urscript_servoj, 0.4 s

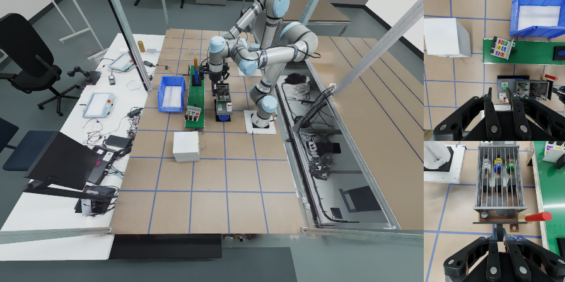R joints 114 -86 126 -138 -71 -67, 332 22 126, -2 34 -94, 100 5 0, 15. L joints -69 -77 -103 -90 90 18, 418 389 342, 0 0 -100, 5 -100 0, 38. Camera 461 1142 1032, -4 -49 -87, -100 0 5
servoj([1.9976, -1.4933, 2.1953, -2.4121, -1.2462, -1.1632]) # right
rq_move(212) # right
servoj([-1.2011, -1.3423, -1.7909, -1.5761, 1.5684, 0.3090]) # left
rq_move(145) # left

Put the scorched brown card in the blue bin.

servoj([1.9146, -1.5570, 2.2499, -2.3774, -1.2381, -1.2501]) # right
rq_move(254) # right
rq_move(144) # left
